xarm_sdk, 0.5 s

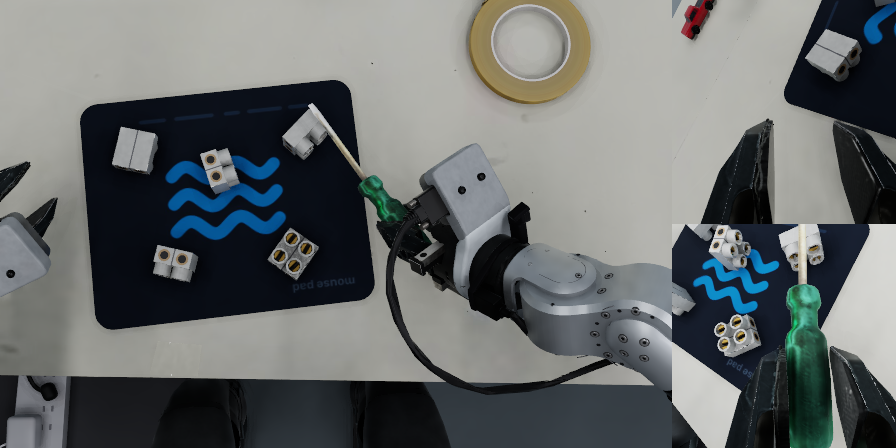R 236 -77 77, 43 57 -70, 55 -78 -30, 24. L 265 229 76, 73 -44 -52, -68 -46 -57, 33. Camera 143 4 728, 14 -4 -99, -1 -100 4
right.set_servo_cartesian([236.1, -77.2, 77.5, -156.6, -40.4, 19.4])
right.set_gripper_position(253)
left.set_servo_cartesian([264.8, 228.9, 75.6, -132.7, -39.3, -90.5])
left.set_gripper_position(347)

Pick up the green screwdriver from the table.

right.set_servo_cartesian([266.6, -49.2, 91.7, -141.6, -33.9, 16.8])
right.set_gripper_position(0)
left.set_servo_cartesian([275.4, 173.8, 86.7, -125.7, -27.8, -103.1])
left.set_gripper_position(342)
